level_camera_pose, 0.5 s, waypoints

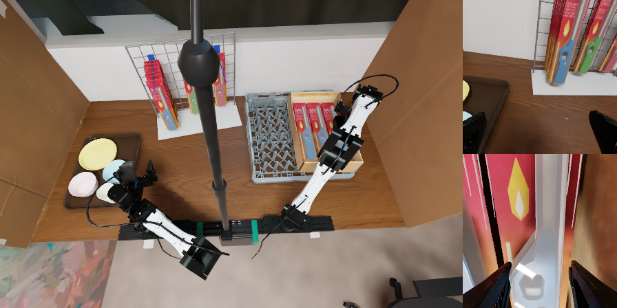R 480 815 570, 0 100 9, 100 0 -1, 50. L -372 776 393, -10 13 99, 99 -12 11, 91. Camera 976, -1 87 49, 100 1 0
R620704392500600509600500499050 L407694348490513599599488511091

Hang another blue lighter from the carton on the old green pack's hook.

R620705393500600508600500500042 L407694348490514599599488511091
